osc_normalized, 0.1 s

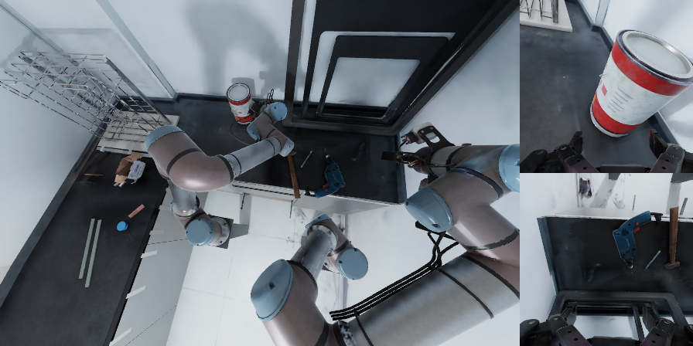R 378 -378 407, 47 3 -88, -1 100 2, 88. L 700 221 138, 44 56 -71, 90 -30 32, 87. Camera 81 -5 954, 30 14 -94, 18 -98 -9

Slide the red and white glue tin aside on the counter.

[0.000, 0.000, 0.000, 0.000, 0.000, 0.000, -1.00, 0.035, 0.023, -0.068, 0.057, 0.050, -0.042, -1.00]
